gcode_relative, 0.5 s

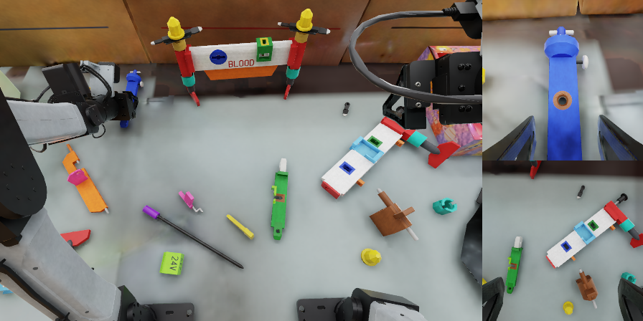R 269 -240 307, 46 -1 -89, 2 -100 2, 98. L 520 312 38, 77 -6 -64, -6 -100 1, 54. Camera 80 6 553, 43 -1 -90, -3 -100 0

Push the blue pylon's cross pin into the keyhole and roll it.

T2 G91 G1 X11.7 Y-3.0 Z-11.6 A0.2 B-0.4 C0.4 S54.2
